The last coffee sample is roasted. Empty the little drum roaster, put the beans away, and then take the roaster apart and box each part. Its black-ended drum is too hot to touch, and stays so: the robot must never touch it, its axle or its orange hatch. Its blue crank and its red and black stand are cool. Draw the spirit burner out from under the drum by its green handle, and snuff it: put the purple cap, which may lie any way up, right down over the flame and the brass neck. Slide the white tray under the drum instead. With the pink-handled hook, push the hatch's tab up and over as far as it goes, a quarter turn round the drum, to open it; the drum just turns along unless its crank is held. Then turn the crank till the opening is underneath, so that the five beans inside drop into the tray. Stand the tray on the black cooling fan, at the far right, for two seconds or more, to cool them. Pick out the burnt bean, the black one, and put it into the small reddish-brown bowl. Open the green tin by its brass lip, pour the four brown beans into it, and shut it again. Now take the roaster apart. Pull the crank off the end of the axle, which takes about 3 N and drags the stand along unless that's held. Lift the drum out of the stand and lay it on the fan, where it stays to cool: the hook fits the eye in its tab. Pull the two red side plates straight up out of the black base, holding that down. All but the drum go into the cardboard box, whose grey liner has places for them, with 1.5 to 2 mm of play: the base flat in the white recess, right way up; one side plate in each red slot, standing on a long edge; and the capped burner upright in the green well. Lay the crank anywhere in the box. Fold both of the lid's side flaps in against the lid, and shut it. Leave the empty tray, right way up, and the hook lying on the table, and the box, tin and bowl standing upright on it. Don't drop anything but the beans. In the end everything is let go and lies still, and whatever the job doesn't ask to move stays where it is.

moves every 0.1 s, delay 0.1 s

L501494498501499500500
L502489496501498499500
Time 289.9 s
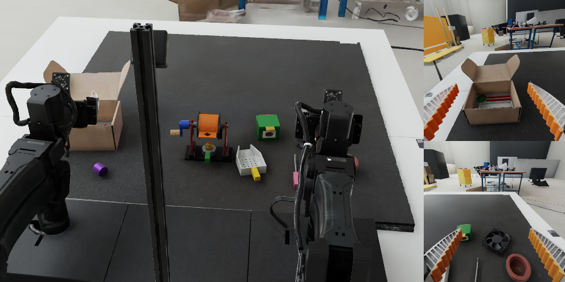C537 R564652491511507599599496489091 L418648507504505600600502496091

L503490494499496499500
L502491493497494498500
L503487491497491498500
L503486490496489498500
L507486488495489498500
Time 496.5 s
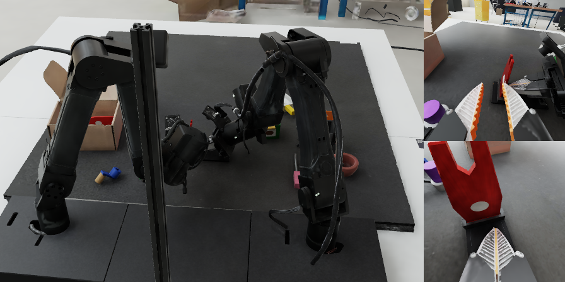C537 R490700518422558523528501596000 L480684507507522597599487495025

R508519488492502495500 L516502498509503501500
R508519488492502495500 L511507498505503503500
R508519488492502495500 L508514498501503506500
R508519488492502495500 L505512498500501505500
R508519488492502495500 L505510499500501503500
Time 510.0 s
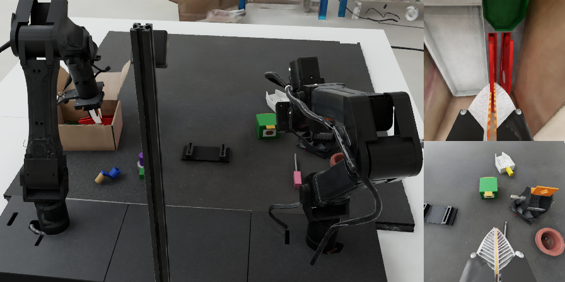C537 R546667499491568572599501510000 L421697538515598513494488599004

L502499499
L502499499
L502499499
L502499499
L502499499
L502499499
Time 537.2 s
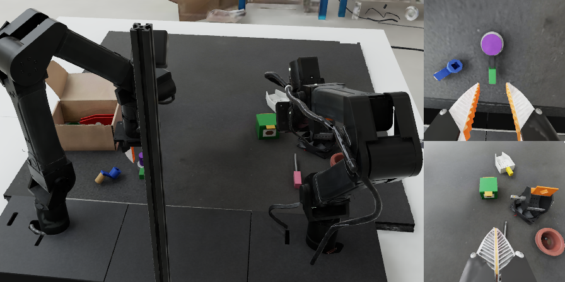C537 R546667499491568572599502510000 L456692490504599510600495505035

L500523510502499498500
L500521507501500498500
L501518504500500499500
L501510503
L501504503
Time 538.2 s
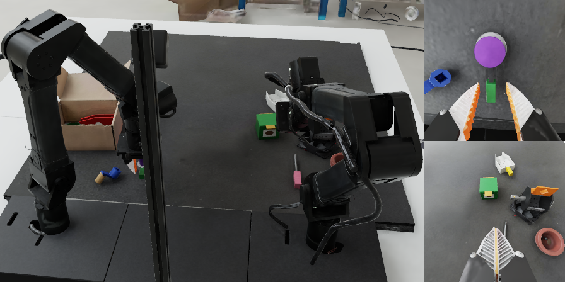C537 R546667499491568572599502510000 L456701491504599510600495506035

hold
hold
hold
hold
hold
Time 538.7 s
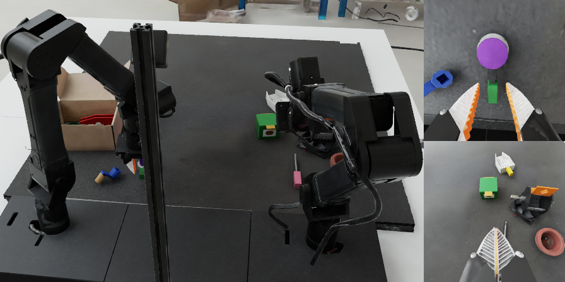C537 R546667499491568572599502510000 L456701491504599510600495505035

L500500499499500500465
L500500499499500500465
L500500499500500500485
L500500499500500500489
L500500499500500500489
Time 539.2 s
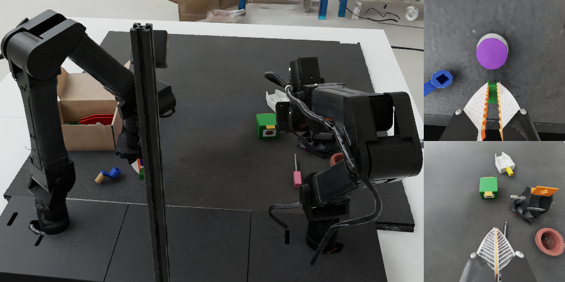C537 R546667499491568572599502510000 L456701491504599510600495505011

L500500499500500500489
L501485501501500499490
L502471502
L495456501500501500490
L491443503500502500490
L482433507498503499490
L473429507495505499490
L463429514496505499490
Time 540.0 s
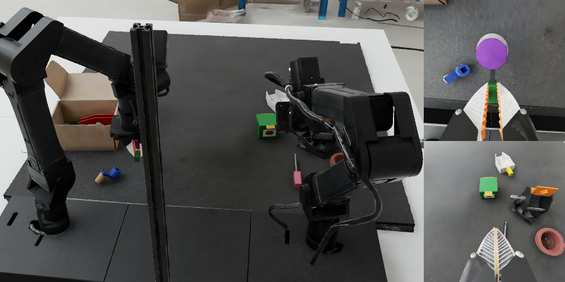C537 R546667499491568572599502510000 L452684494505599509600494506011

L457430519498506499490
L450445527499506499490
L447458535499507500490
L444475545502507500490
L443487554504508500490
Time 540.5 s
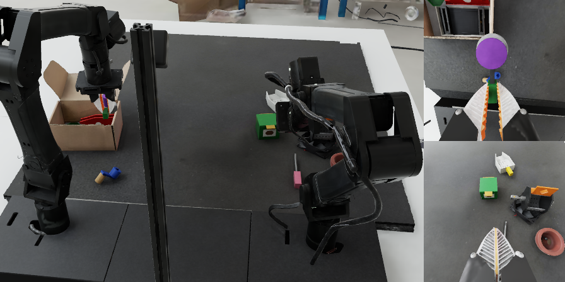C537 R546667499491568572599502510000 L430665510506599511599493510011

L442498555505507500490
L442502557508506500490
L452507552509505500490
L461511548510503500490
L477518529506502501490
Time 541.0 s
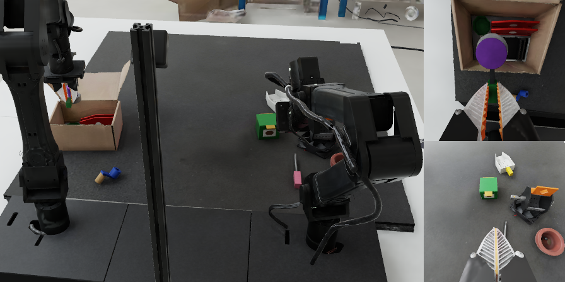C537 R546667499491568572599502510000 L406671524504600508599495511011

L488522513502501501490
L496514508
L498508506
L498501508503501501490
L498498509503501501490
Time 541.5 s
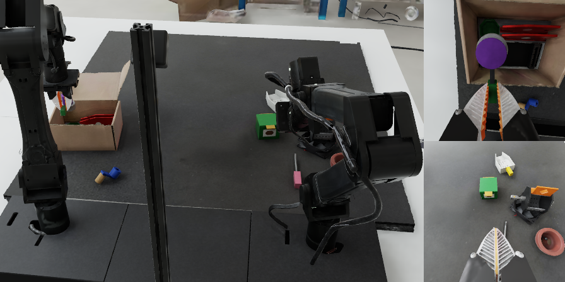C537 R546667499491568572599502510000 L403677526504600507599495511012

L498498508503500501490
L498498508503500501490
L498498508503500501490
L499499506
L499499505
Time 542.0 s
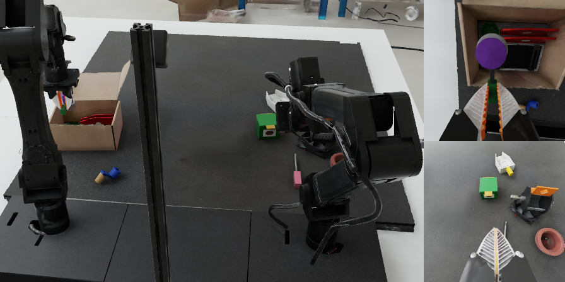C537 R546667499491568572599502510000 L403677527504600508599495511012

L499498504
L500498502
L500498502
L500498502
L500498502
L500498502
L500498502
L500498501
hold
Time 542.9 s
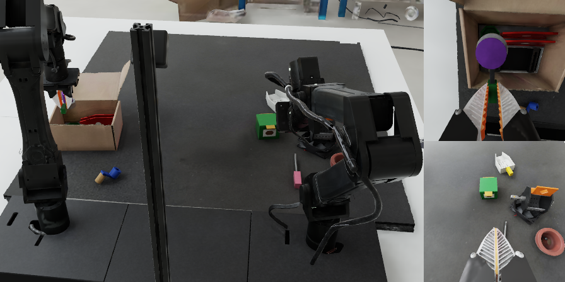C537 R546667499491568572599502510000 L403677528504599509599495511012

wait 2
L498509503500499500490
L496518507500498500490
L493526510501496500490
L492531510501495500490
L491531507501495501490
L491532504500496501490
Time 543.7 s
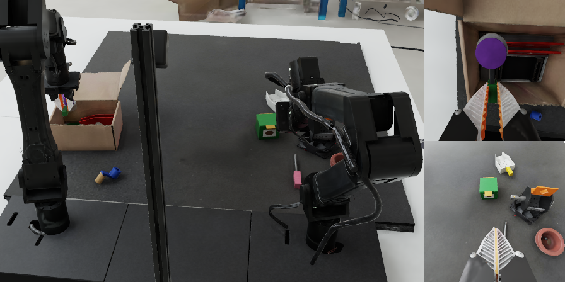C537 R546667499491568572599502510000 L401683532503599511599495512012

L493531502500497501490
L494530501500497501490
L497524497
L498519494500499500490
L499514494
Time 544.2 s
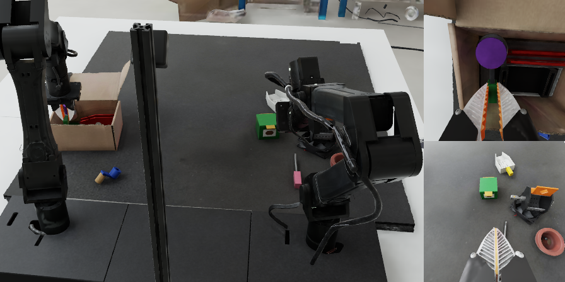C537 R546667499491568572599502510000 L400691534502599513599496513012

L499511494
L499508494
L499508494
L499508494
L499506494
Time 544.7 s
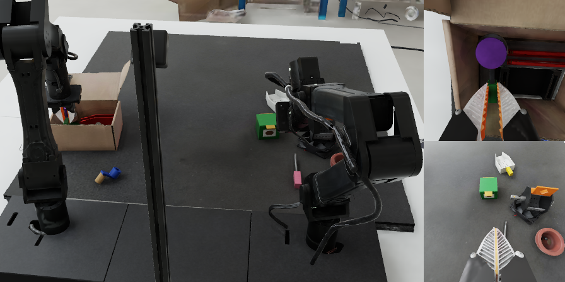C537 R546667499491568572599502510000 L400693534502599513599496513012

L499504495
L499502497
L500501498
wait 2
L504502499499500498490
L507503499500500496490
L506505498499500496490
L505506498499500497490
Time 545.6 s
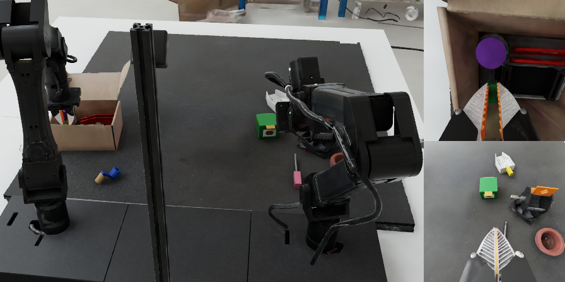C537 R546667499491568572599502510000 L400694532502599512599496513012

L505504499
L505503500
L505502500
L504501501
L505501501
L504501500
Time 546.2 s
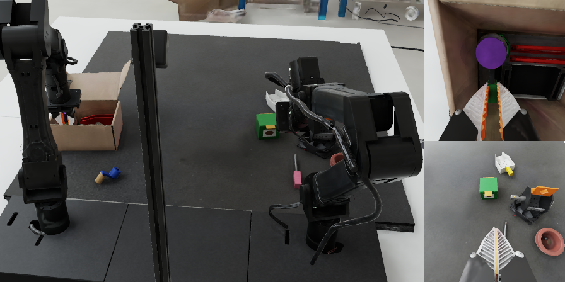C537 R546667499491568572599502510000 L400695532503599512599495513012

L503501500
L502500500
hold
hold
hold
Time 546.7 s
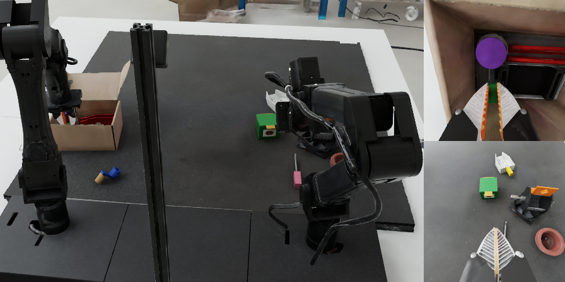C537 R546667499491568572599502510000 L401695532505599512599494513012

hold
L500504499499500500490
L500508498497500500490
L500511497497500500490
L500511498497500500490
L500506499
L500503499
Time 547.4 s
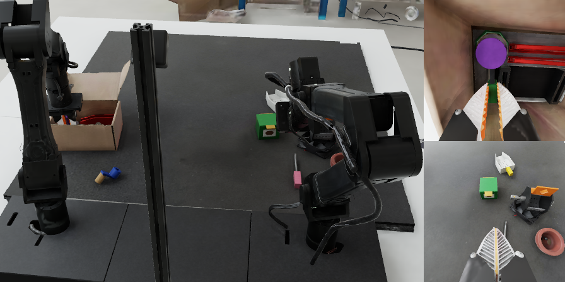C537 R546667499491568572599502510000 L401699532505599509599493514012

hold
L500500498
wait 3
L500500499499500500514
L500500499500500500505
hold
hold
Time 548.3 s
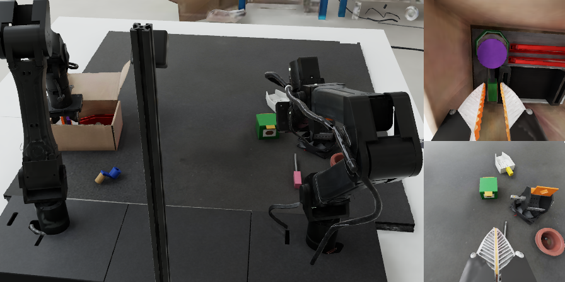C537 R546667499491568572599502510000 L401699532505599509599493514017

hold
hold
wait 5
L500480502502500500500
L499461504503500501500
L500448500
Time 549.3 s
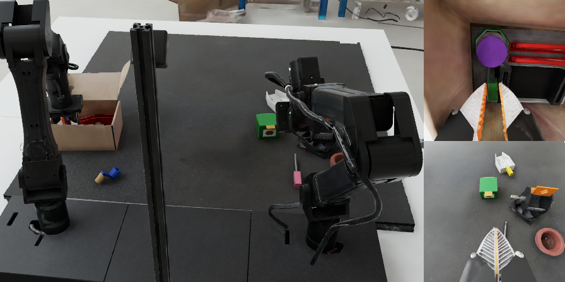C537 R546667499491568572599502510000 L401699531505600508599493514017

L501436497502500500500
L509433490501507501500
L517435483500513501500
L530456465497526501531
L541474452496538502531
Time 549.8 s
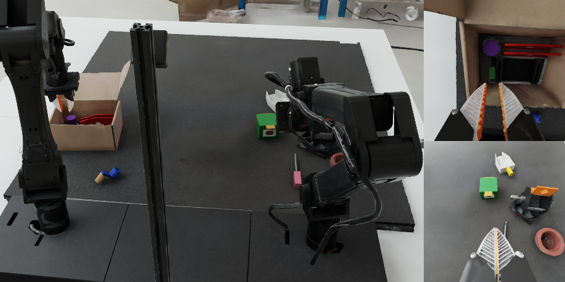C537 R546667499491568572599502510000 L403678531505599513600494506031

L549489443495545502517
L550498439495548502500
L549501447498548502500
L549503453502548502500
L548511457503547501500
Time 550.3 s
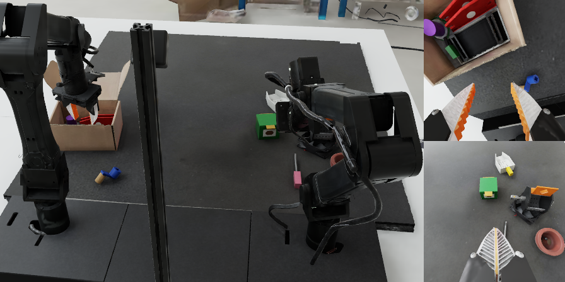C537 R546667499491568572599502510000 L423679510507600505588496453047

L547519461504545500500
L538523471505538501500
L531523479507531501500
L521520487504520500500
L513518490501512500500
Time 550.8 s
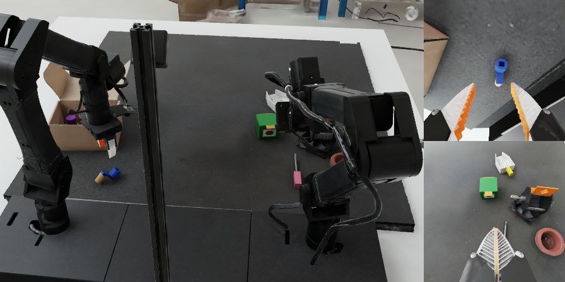C537 R546667499491568572599502510000 L438690493506600500558496419047

L507509498501506500500
L505505500500504500500
L504501501500504500500
L503500500500503500500
L503500500501503500500
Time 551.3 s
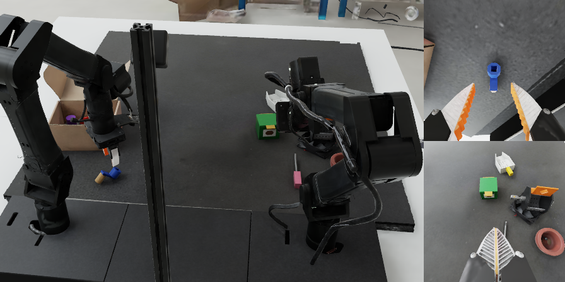C537 R546667499491568572599502510000 L439693492506600500556496417047

L503500500501503500500
L502500500500503500500
hold
hold
hold
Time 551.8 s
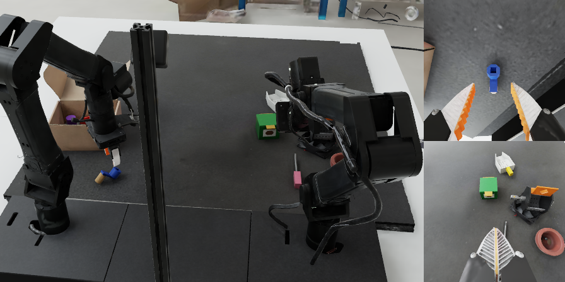C537 R546667499491568572599502510000 L440693493506600500554497416047

L502506501501499500500
L503513503501498499500
L504520504502497499500
L503524505502497499500
L503522505502497499500
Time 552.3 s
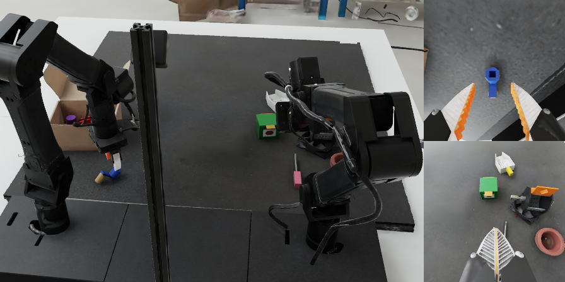C537 R546667499491568572599502510000 L440698492506600499553496415047

L503520505502497499500
L502517503501498499500
L501515501501499500500
L501510501
L501505501
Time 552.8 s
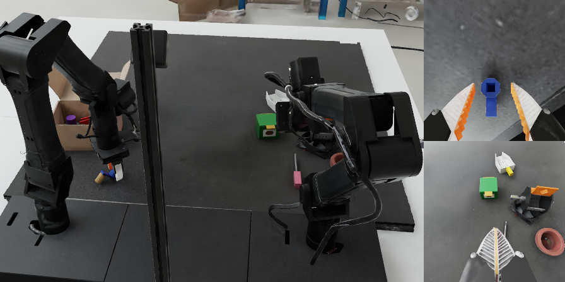C537 R546667499491568572599502510000 L440705492506600499553496415047

L501502502
hold
hold
hold
L499501499
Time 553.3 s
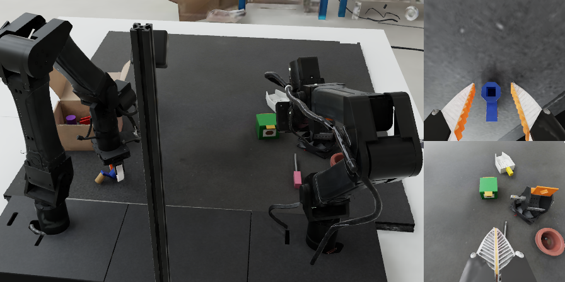C537 R546667499491568572599502510000 L441705493507600500553497415047

hold
hold
hold
L499500500499500500460
L499500500499500500460
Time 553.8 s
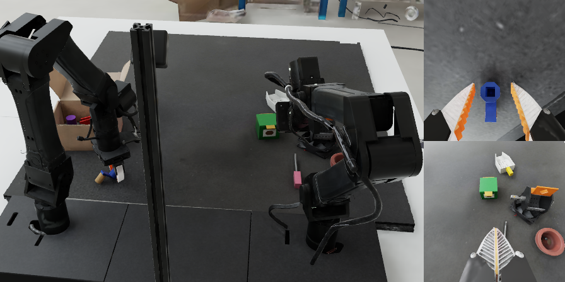C537 R546667499491568572599502510000 L441705493506600500554496416028

L500500500500500500472
L499500500500500500479
L499500500500500500479
L499500500500500500479
L500487502501500499490
L501475505502499499490
L496462504500494500490
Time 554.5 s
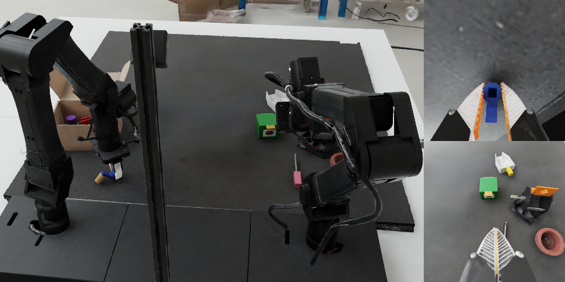C537 R546667499491568572599502510000 L441705492506600499554496416021

L490452504499488501490
L485447507498474501490
L480446507497463501490
L478448510497455500490
L477449513499451500490
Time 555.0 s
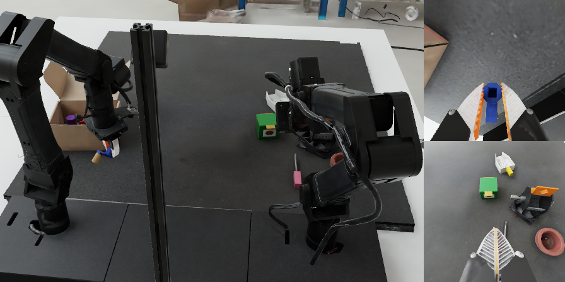C537 R546667499491568572599502510000 L438687499508600503576496435021

L475458515498449501490
L475466515497448502490
L475473516497447502490
L476479517497447502490
L476484518497447502490
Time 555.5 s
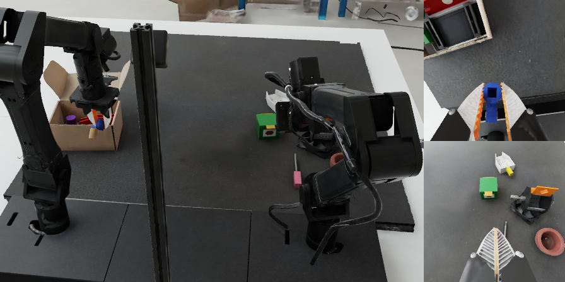C537 R546667499491568572599502510000 L430676507506600507599494491021

L475485519499447502490
L475488520499446502490
L475491519500446502490
L475492519499446502490
L475493518499446502490
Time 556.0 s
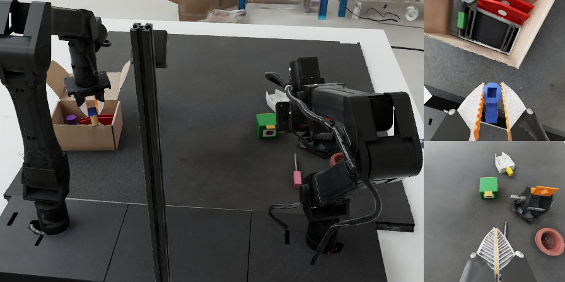C537 R546667499491568572599502510000 L422674516502600508586494551021

L475493519499446502490
L475493518499447503490
L475494517499447503490
L475494516498447503490
L475495515498447502490
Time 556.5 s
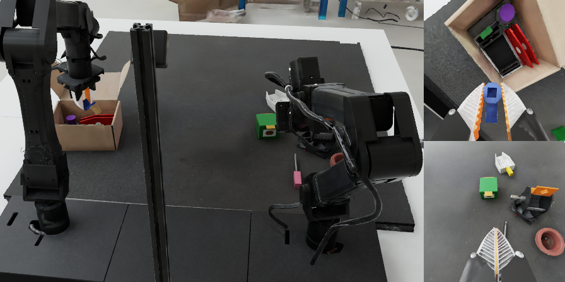C537 R546667499491568572599502510000 L415674524498600508539494592021

L476496515499448502490
L480510513500459502490
L485523512500469502490
L492526506499483502490
L496525503499492502490
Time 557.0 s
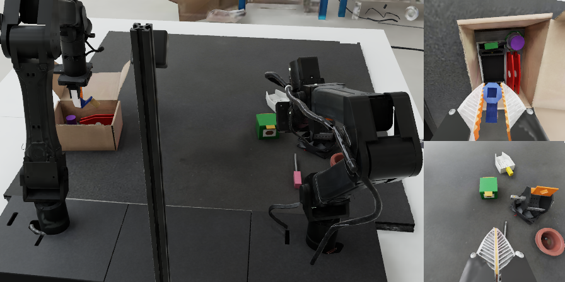C537 R546667499491568572599502510000 L411679529496600505495495600021

L496515500500496502490
L496507501501498502490
L496502502
L496501501
L496501500
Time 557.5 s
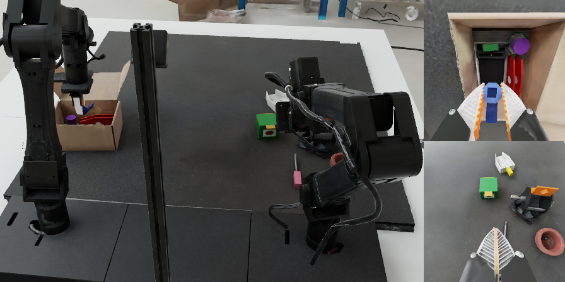C537 R546667499491568572599502510000 L411683529496600505493495600021

L496501499
L496501499
L496500499
L497500499
L498500499
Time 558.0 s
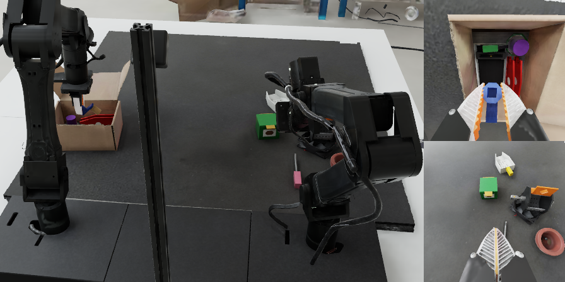C537 R546667499491568572599502510000 L411683529495600505492494600021

hold
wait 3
L500507501
L500513503501499500490
L500522505
L500527506502500500490
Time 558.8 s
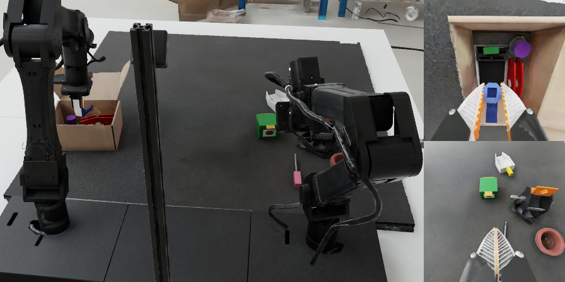C537 R546667499491568572599502510000 L411686529494600504491495600021

L500529507
L500528507503500500490
L500524507
L500521507
L500517506502500500490
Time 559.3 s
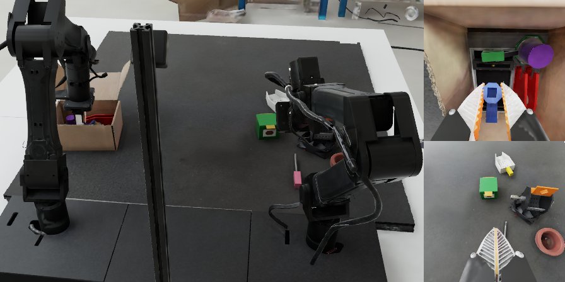C537 R546667499491568572599502510000 L411697528494600504491496600021

L500514504
L500509504
L500505503
L500502504
L500501503
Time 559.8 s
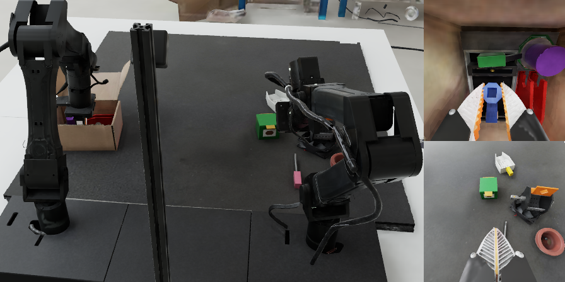C537 R546667499491568572599502510000 L411700529494600504491495599021

L500501502
L500501502
hold
L500501501499500500514
L500500501500500500510
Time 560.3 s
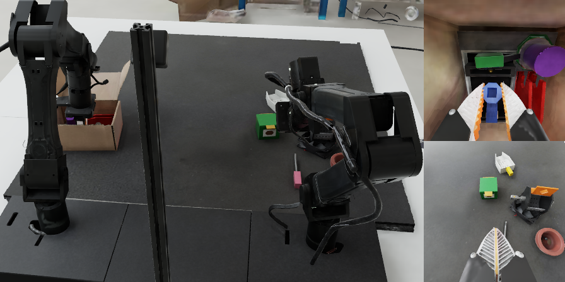C537 R546667499491568572599502510000 L411701529494600505491495599022

L500499501500500500509
L500497502
L500497502
L500497502
L500498502
L500498502
L500498501
